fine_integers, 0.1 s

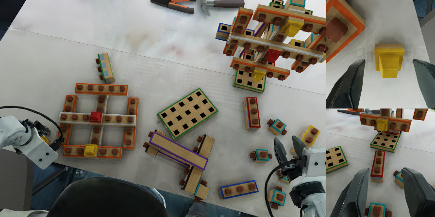R 296 -278 142, 90 29 -32, 30 -95 -1, 39. L 173 348 23, 8 15 -99, -86 50 1, 55. Camera 90 -33 687, 37 9 -92, 24 -97 0
29555,-27753,14200,-23808,-3622,-17099,3901,17330,34848,2320,-14906,25996,1322,5499

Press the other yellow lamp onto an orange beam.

29559,-27775,14201,-23815,-3626,-17105,3908,17340,34948,1884,-15042,25971,1285,5572
